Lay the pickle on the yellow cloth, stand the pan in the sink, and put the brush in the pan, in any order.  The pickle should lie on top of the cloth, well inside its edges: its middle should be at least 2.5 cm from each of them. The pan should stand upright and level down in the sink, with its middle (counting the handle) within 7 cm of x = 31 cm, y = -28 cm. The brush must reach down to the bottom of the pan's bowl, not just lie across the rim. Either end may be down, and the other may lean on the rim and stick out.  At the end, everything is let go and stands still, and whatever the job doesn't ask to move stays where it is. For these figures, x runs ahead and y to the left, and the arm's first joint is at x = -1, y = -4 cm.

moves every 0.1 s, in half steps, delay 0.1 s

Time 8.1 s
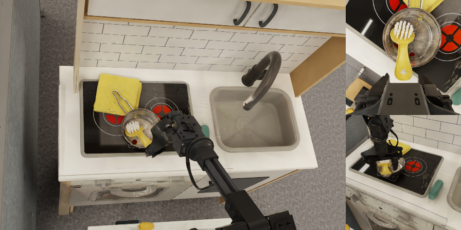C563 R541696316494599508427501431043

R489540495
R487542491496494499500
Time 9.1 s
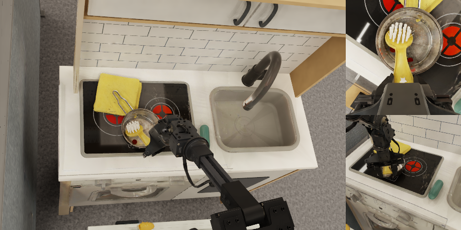C563 R541702317494599510427503432030

R494504494497498501494
R496502495498498499504
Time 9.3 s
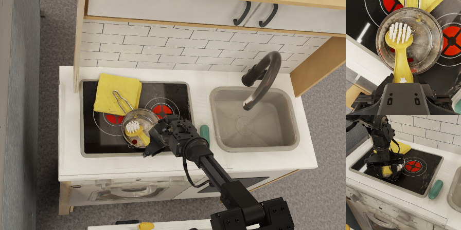C563 R541702317494599510426503432030

R497502498
R497502498
R497502498
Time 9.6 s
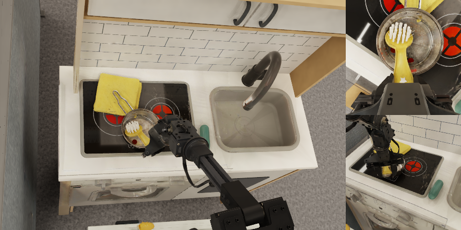C563 R540702317494599510427502432030

hold
hold
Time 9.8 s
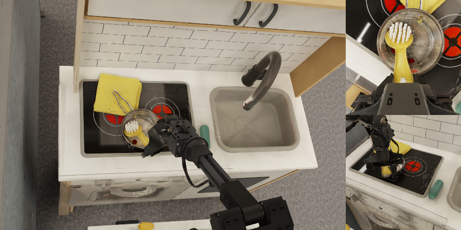C563 R540702317494599510427503432030

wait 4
R503482502500512500500
R505466503500524500500
R509462508502528501500
